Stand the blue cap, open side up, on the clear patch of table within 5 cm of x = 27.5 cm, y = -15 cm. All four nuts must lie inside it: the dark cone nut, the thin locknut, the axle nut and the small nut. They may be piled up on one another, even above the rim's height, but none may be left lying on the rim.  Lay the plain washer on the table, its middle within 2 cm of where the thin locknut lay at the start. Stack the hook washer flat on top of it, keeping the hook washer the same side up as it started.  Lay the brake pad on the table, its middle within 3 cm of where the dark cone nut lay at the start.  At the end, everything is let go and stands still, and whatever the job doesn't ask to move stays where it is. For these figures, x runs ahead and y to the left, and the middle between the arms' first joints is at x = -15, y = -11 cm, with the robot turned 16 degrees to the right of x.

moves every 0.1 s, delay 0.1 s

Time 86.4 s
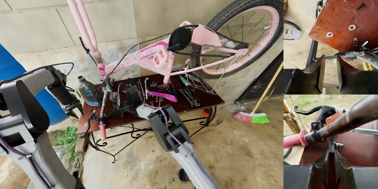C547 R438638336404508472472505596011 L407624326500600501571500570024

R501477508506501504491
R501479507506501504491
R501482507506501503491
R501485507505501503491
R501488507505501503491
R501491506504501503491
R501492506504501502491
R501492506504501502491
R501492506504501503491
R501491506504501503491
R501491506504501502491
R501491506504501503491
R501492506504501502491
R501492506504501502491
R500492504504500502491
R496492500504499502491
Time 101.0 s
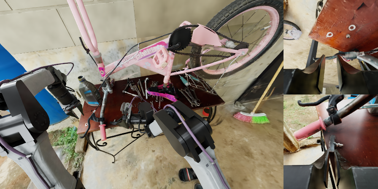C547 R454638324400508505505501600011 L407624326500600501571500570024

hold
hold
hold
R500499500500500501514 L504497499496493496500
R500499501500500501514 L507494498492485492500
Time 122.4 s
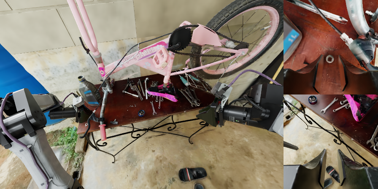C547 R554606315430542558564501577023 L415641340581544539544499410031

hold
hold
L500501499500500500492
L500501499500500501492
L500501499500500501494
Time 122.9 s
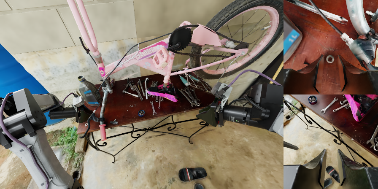C547 R554606315430542558564501577023 L415641340581544539544499410027

hold
hold
hold
hold
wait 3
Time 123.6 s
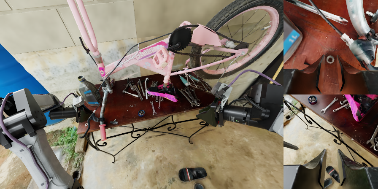C547 R554606315430542558564501577023 L415641340581543539544500410024

L499501499
L499501499
L498502498
L497502498
L497502498
L497502498
L497502498
L497502498
L498502498
L498502498
L499502498
L499502498
L499502499
L499502499
hold
L498502498
L497502498500500501500
L497502498
L497502498
L497502498
L498502498
L498502498
L497502498
L498502498
L497502498
L496503498
L495503497499499500500
L495503497
L496503497
L496503497
L495503497
L495503497
L496503497
L496503497
L496503497
L492488498499500504508
L489473499499501509508
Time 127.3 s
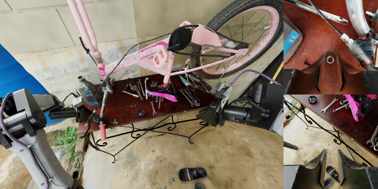C547 R554606315430542558564501577023 L415641340581543539544500410025

L490478499499500507506
L494483500499500504500
L499486502
L501488503500498496500
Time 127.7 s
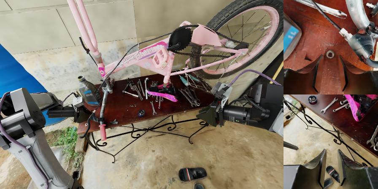C547 R554606315430542558564501577023 L413641339578551536541502409031

L501491502500497496500
L502494502500497495500
L503496502500497495500
L503496502500497495500
L503496502500497495500
L503496502500497495500
L503496502500497495500
L503496502500497495500
L503496502500498495500
L503496502500498496500
L503496502500499496500
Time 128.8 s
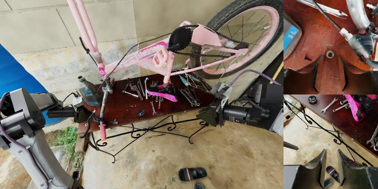C547 R554606315430542558564501577023 L413641339578550537542501409031

L502496502501499496500
L502496502501499497500
L502497502
L501498501
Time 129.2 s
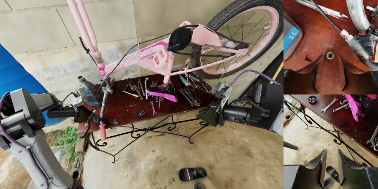C547 R554606315430542558564501577023 L414641339579548538543501410031

hold
hold
hold
hold
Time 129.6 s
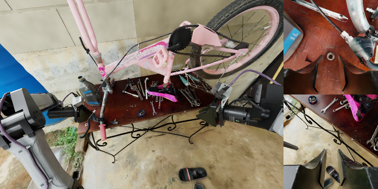C547 R554606315430542558564501577023 L414640340579547539543501410031

hold
L500501500
L501502501
L501504501499500499500
L500505501
L500506501
L500500500
L500500500500500500500
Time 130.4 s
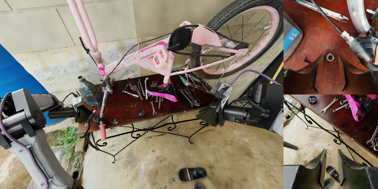C547 R554606315430542558564501577023 L414641340580545539544499410031

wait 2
L500501501502501501492
L499501501504502502492
L499501501504502502494
L499501501503502502500
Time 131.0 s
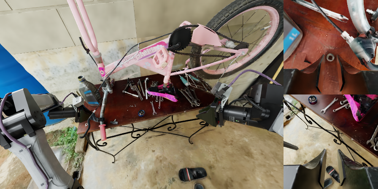C547 R554606315430542558564501577023 L414641340580545539544500410024

L500501500501501501500
L500501500500500500500
hold
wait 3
L500501500499500500487
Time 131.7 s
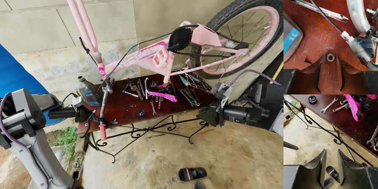C547 R554606315430542558564501577023 L414641340580545539544500410024

L500501500499500500487
L500501500500500500492
hold
hold
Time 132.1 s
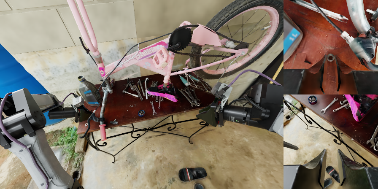C547 R554606315430542558564501577023 L414641340580545539544500410015

hold
L500501500500500500506
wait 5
L499476500499499501500
L499452500
L489444498500493503500
L480439496501487505500
L481433499506480504500
L486433505510475502500
